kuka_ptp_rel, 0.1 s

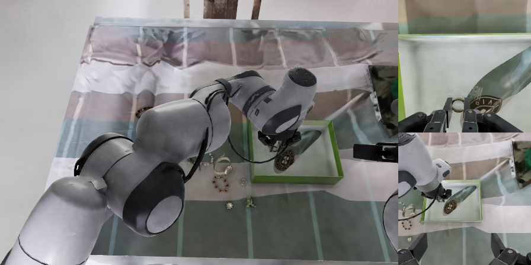R joints -5 -64 -8 -161 -3 125 -9, 346 -365 396, 46 1 -89, 0 -100 -1, 88. L joints -31 59 -23 -67 19 121 -54, 521 -246 48, -5 -3 -100, -1 -100 3, 19. Camera 69 -7 964, 48 1 -88, 3 -100 0

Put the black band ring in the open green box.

L: PTP_REL {A1 0.02, A2 -0.05, A3 0.01, A4 0.01, A5 0.02, A6 -0.02, A7 0.07}
L: GRIP(33.7)
